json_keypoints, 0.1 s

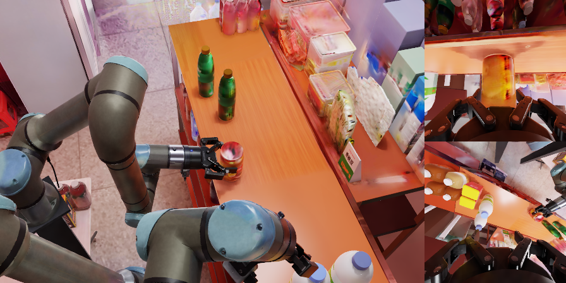R 381 -365 805, 49 2 -87, 0 100 2, 88. L 581 15 466, 84 -49 -22, 50 86 0, 87. Camera 79 -512 1539, 37 47 -80, 79 -62 0
{"right": {"points": [322.8, -366.6, 909.8, 381.6, -418.5, 804.2, 381.1, -311.0, 805.8]}, "left": {"points": [479.5, 73.4, 493.1, 607.6, 61.0, 466.2, 553.6, -31.8, 466.2]}}

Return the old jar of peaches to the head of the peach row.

{"left": {"points": [480.5, 73.6, 494.9, 608.7, 61.2, 468.4, 554.6, -31.7, 468.3]}}
